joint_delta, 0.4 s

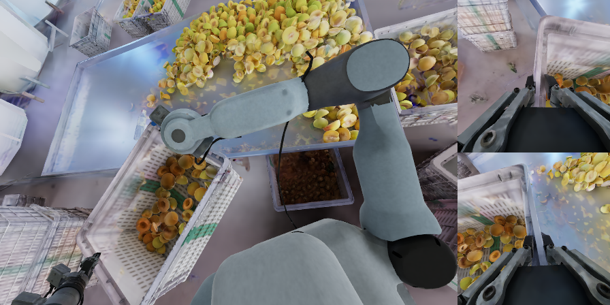R joints -127 -79 126 90 166 -32 68, 498 190 709, 48 38 -79, 51 -85 -10, 16. L joints 38 80 31 -113 -151 32 10, 242 647 715, 53 39 -75, 67 -74 8, 16. Camera 129 -65 1234, 41 21 -89, -34 -87 -36

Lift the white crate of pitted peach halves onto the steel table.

R504539497504494524513484 L544446403536465486479484
